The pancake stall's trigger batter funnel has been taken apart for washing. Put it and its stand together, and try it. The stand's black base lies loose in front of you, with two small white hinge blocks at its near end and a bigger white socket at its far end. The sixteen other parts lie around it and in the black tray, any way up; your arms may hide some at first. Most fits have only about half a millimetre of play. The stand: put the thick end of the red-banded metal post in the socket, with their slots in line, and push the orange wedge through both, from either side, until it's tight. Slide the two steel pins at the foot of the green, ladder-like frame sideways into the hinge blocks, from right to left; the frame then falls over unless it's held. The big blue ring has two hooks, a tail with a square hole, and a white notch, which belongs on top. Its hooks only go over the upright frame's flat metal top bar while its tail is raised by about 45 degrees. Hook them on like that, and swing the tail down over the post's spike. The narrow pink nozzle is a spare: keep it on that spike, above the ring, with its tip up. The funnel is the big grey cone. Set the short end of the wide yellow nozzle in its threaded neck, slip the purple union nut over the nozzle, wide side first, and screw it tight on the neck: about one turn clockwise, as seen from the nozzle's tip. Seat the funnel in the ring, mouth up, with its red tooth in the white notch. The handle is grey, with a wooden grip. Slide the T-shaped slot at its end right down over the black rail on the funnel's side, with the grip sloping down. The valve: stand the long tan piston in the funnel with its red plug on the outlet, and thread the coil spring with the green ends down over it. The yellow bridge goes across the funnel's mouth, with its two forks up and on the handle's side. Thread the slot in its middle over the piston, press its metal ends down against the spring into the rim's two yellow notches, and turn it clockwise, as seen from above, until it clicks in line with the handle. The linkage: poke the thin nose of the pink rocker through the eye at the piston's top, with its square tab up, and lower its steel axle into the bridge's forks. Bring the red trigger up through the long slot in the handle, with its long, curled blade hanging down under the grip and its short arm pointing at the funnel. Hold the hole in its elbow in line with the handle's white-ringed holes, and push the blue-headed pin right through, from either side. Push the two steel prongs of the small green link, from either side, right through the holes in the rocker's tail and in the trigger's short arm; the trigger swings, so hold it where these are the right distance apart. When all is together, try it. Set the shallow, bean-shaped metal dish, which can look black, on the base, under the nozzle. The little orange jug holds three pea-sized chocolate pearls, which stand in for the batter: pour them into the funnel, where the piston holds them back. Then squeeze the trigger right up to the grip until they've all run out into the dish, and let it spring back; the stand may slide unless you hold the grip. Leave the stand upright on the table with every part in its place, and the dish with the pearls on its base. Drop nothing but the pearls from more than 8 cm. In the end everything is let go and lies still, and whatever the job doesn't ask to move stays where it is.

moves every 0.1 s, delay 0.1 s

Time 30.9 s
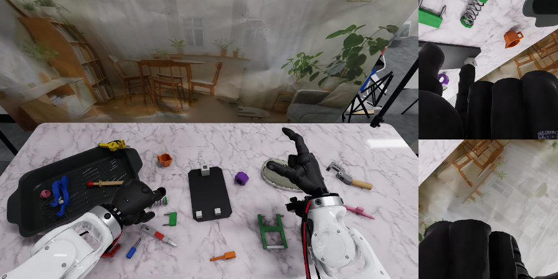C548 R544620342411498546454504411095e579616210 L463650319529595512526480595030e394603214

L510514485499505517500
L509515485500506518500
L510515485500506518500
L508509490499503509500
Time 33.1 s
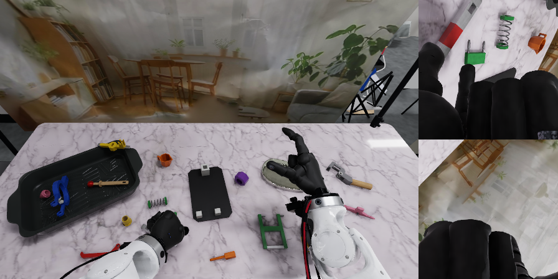C548 R544620342411498546454504411095e579616210 L468667307477597511546501589030e400609219

L492512505
L494511506
L494509504
L495507504
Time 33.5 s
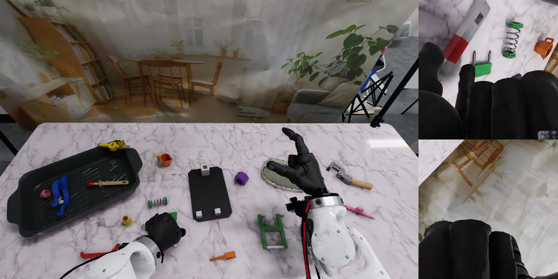C548 R544620342411498546454504411095e579616210 L466672308476597511546501589030e399608220

L495507504
L494507504
L497504503
L497503503
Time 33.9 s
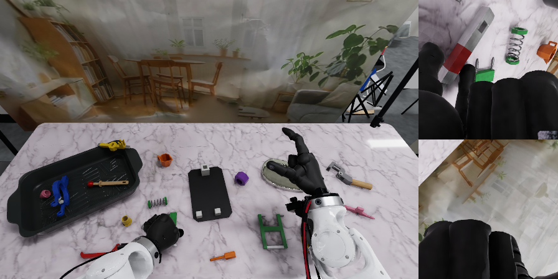C548 R544620342411498546454504411095e579616210 L464675309476597511546501589030e399608220

L497503503
L500503502500500500489
L502503500500500500489
L503503499500500500477
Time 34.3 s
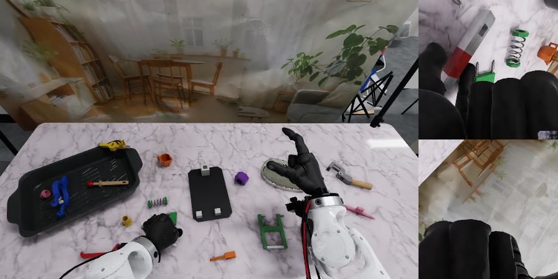C548 R544620342411498546454504411095e579616210 L464676310476597511546501589020e399608220

L503503499500501499482
L502502499500500499491
L501502499500500500491
L500502499499500500491
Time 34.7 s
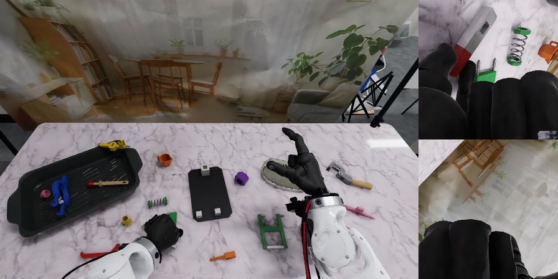C548 R544620342411498546454504411095e579617211 L465676310477597512547500589013e399609220

L500502499
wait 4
R490507509494500504500 L501492499
R481514518488500509500 L501482498
R481511515491500508500 L501481500
R482511515491500507500 L503475506501499497491
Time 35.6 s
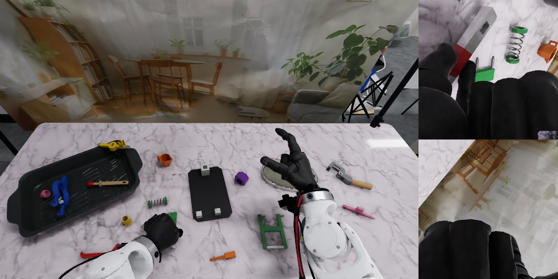C548 R539623347412495546454491412095e575619214 L465672309477597511547501588013e399608220

R479516519488501509500 L505468509500498494491
R482511515491500507500 L504471510501498494491
R482510515491500507500 L505472514500497492491
R482514518489500508500 L508470517499496488491
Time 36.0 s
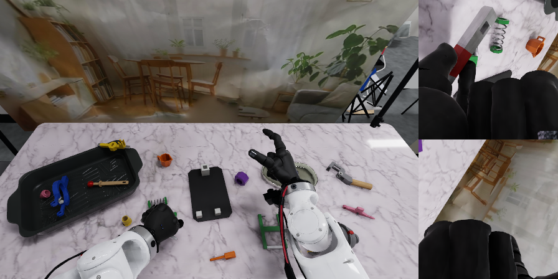C548 R533629353413493548455473415095e569621221 L467663311486599507544500590013e398607221

R481511516491500508500 L507469520501496489491
R482512517490500508500 L507470520500495489491
R478515519488500509500 L510469520499495486491
R481511516490500507500 L508473518500496489491
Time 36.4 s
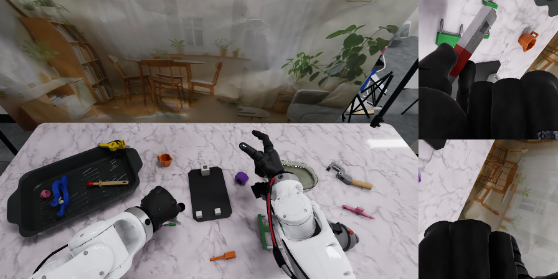C548 R525635360414490550459454421095e563622228 L471652318503600505537495593013e400609223

R481512516490500508500 L507476519500496489491
R479515520488501509500 L510476521499495486491
R483512516491500507500 L505482518500495489491
R482511516491500507500 L506486518500495489491
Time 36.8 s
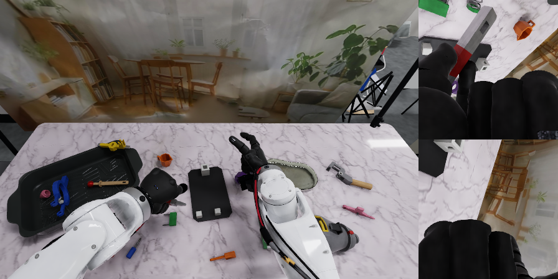C548 R517639367415488552465440428095e556621237 L474644325519598504530491595013e403611226

R479516519487501509500 L509488520498495486491
R482510516490500508500 L506489517499496489491
R484511517491500507500 L505492518500496490491
R481516520487501509500 L509494520499495486491
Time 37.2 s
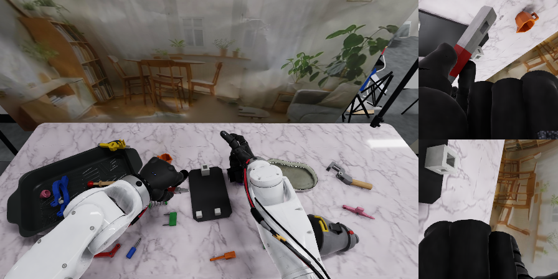C548 R511645373417487554472426439095e550619246 L477641331535594502524489597013e408614228

R482511515490500508500 L506495517499495489491
R484511516491500507500 L505496517499495490492
R481517520488501509500 L509496520499495486492
R483511516490500508500 L506497516499496489492
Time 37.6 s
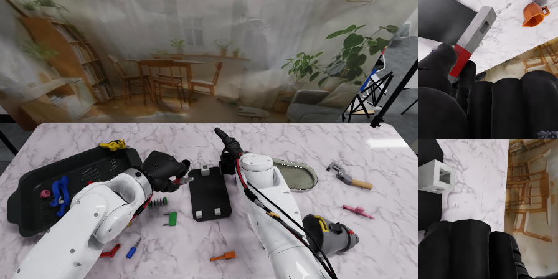C548 R502651380419486557481414452095e545615255 L481639337551586503515488598013e413616230

R493504507495500503500 L506500517498495489492
R500502501 L509500522498494485492
L511502525498493482492
L510504525498493482492
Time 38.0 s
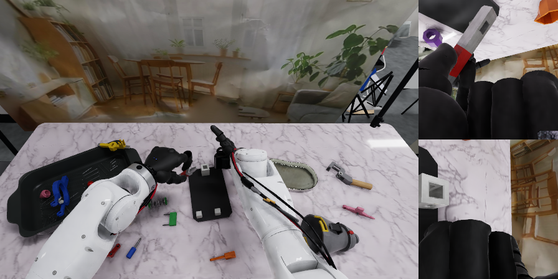C548 R501652382419486557484412456095e543612260 L485640345567574505505489599013e420619233

L510506525497493483492
L509506525497493483492
L510506525498493483492
L510507525498493483492
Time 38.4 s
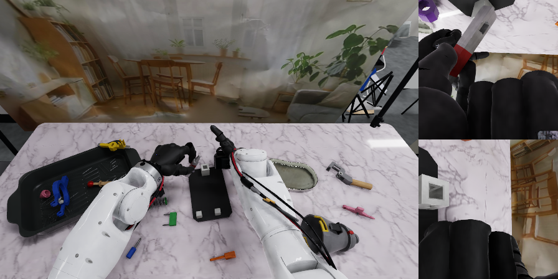C548 R500652382419486557484412456095e543612260 L490643354583555509494493600013e430620237

L510507523497494484492
L508506520498495487492
L506504516499496489492
L503501510499497494492
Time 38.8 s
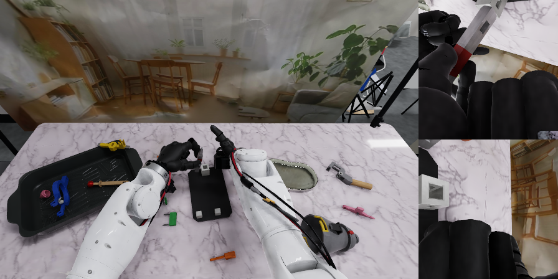C548 R500652382419486557484412456095e543612260 L494646362592538514486498599013e437620242

L502500508499498495492
L502500509500498494492
L502501509500497494492
L502501508499497495492
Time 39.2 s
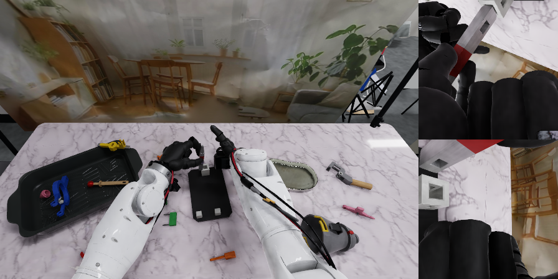C548 R500652382419486557484412456095e543612260 L495647364594531516483501599013e440620244

L503500508499498495492
L503499508500498495492
L502499508500498496492
L501499505
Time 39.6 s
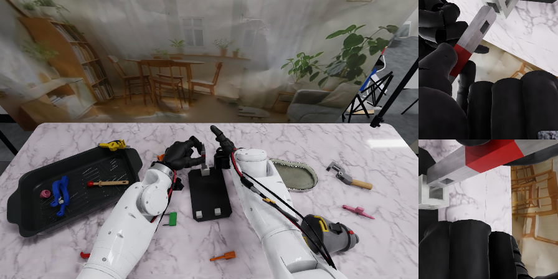C548 R500652382419486557484412456095e543612260 L496648367595526518481503598013e443619246

L499497503
L499497502
L499497502
L500497502
L500497502
L499497501
L499497501
L499497502
L499497502
L499497501
L499497501
L499497501
L499497502
L499497502
L499498501
L500498501
L500498501
L499498501
L499498501
L500498501
L500498501
L499498501
L499498501
L500498501
L502497503
L503496505502499500492
L503496504
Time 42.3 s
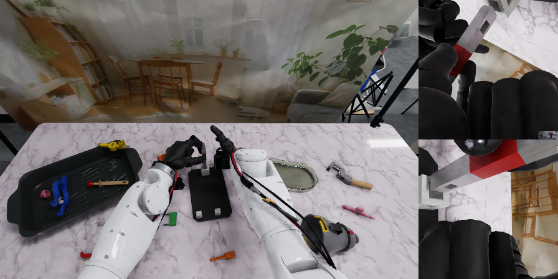C548 R500652382419486557484412456095e543612260 L497647368595525519480502598013e443619247

L502498501
hold
hold
L501502501
L501505501
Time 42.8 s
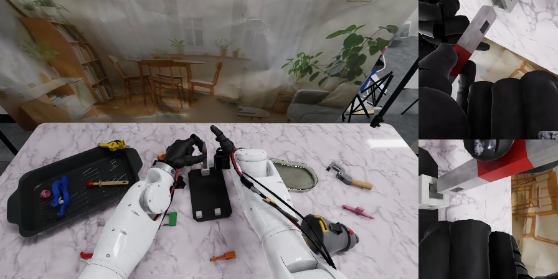C548 R500652382419486557484412456095e543612260 L497647368595525519480502598013e444619248

L501506500
L501506500
L501506500
L501505500
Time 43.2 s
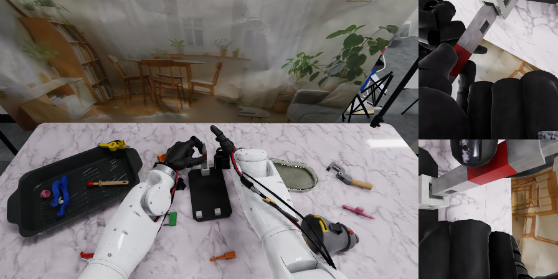C548 R500652382419486557484412456095e543612260 L497650368595525519479502598013e444619249

L501505501
L501506501
L501506500
L501506500
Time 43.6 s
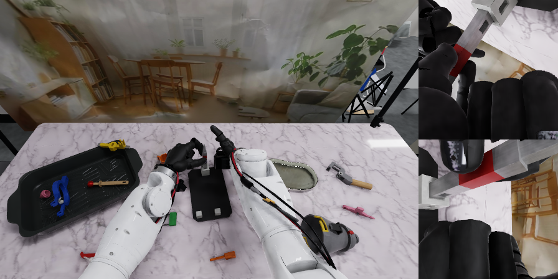C548 R500652382419486557484412456095e543612260 L497652368595525520479502598013e444618250

L501507500
L501506500
L501506500
L501507500
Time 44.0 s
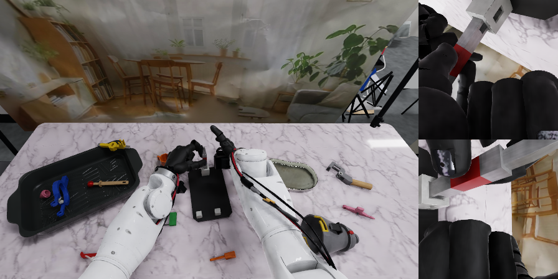C548 R500652382419486557484412456095e543612260 L497655368595525520479502598012e444618250

L501506500
L501506500
L501507500
L501506500
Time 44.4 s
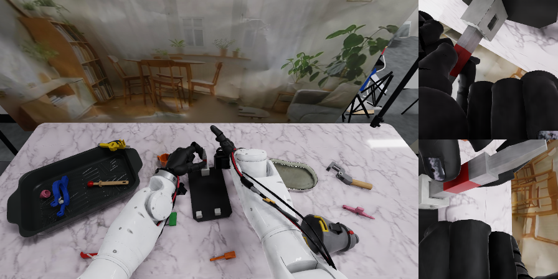C548 R500652382419486557484412456095e543612260 L497657369595524520479501598012e445617252

L501504500
hold
hold
hold
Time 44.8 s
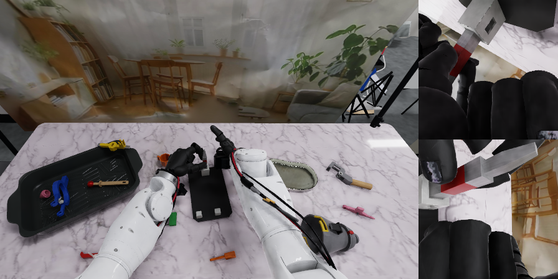C548 R500652382419486557484412456095e543613259 L497658369595524519480501598012e445617252

R503499488504495495460
R506497476508491490460
R509498470509489488462
R507496470509488488479
